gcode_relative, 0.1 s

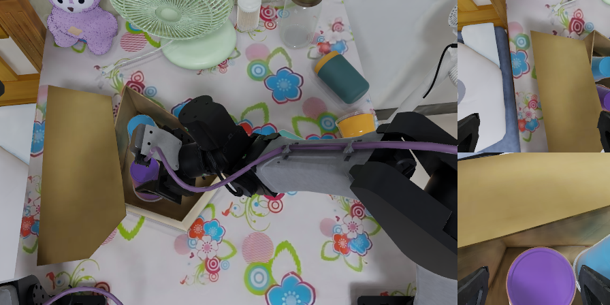R 241 152 92, 4 86 -51, 100 -6 -3, 69. L 269 352 308, 45 0 -89, 1 -100 1, 90. Camera 2 6 712, 40 0 -92, 0 -100 0

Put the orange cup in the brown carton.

T1 G91 G1 X2.2 Y-16.5 Z5.6 A-2.2 B1.8 C-2.0 S69.5
